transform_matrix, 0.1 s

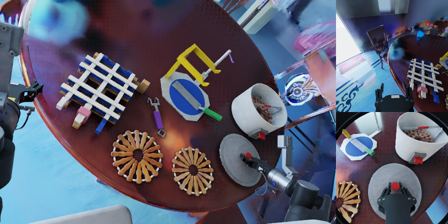R 259 -538 49, 65 -14 -75, -21 -98 0, 27. L 465 219 177, 81 -11 -58, -15 -99 -2, 70. Camera 136 197 697, 38 -51 -77, -22 -86 46
right matrix: 0.730 -0.214 0.649 0.259 -0.163 -0.977 -0.139 -0.538 0.664 -0.005 -0.748 0.049; gripper: 0.027
left matrix: 0.570 -0.148 0.808 0.465 -0.100 -0.989 -0.111 0.219 0.816 -0.017 -0.578 0.177; gripper: 0.070

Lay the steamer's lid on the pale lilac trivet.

right matrix: 0.728 -0.213 0.652 0.260 -0.160 -0.977 -0.140 -0.540 0.667 -0.002 -0.745 0.044; gripper: 0.000
